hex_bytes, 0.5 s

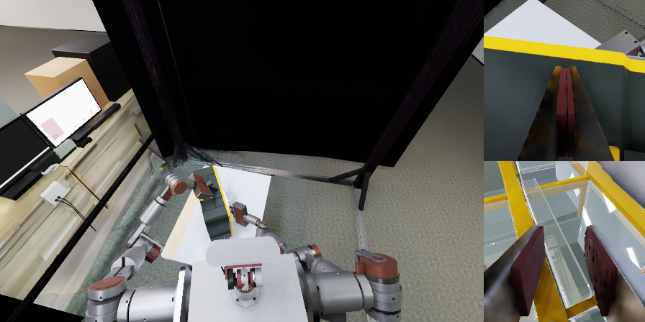R -131 1292 739, -76 32 56, 12 92 -37, 25. L -192 1057 732, 61 73 30, 44 0 -90, 0. Camera 1387, -2 74 67, 100 3 0

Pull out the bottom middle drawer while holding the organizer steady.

7FC7F28028048007EFCCC800800800800800800FFF
